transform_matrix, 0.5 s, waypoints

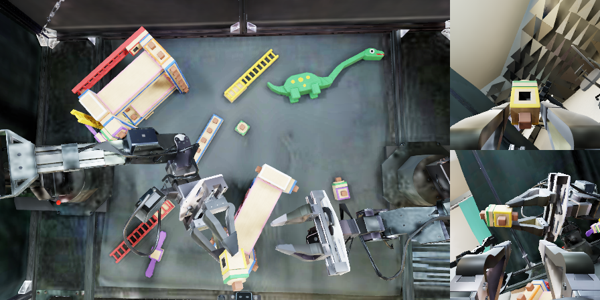R -101 -62 300, -7 97 22, 89 16 -43, 35. L -122 30 353, -83 -44 33, -51 38 -77, 30. Camera -6 5 862, 10 6 -99, 0 -100 -6
right matrix: 0.458 0.886 -0.071 -0.101 -0.168 0.165 0.972 -0.062 0.873 -0.433 0.224 0.300; gripper: 0.035
left matrix: -0.210 -0.508 -0.835 -0.122 0.815 0.380 -0.437 0.030 0.539 -0.773 0.335 0.353; gripper: 0.030

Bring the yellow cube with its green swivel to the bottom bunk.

right matrix: 0.501 0.863 -0.065 -0.098 -0.107 0.137 0.985 -0.038 0.859 -0.487 0.161 0.301; gripper: 0.055
left matrix: -0.233 -0.637 -0.734 -0.164 0.758 0.354 -0.548 0.060 0.609 -0.684 0.401 0.399; gripper: 0.000
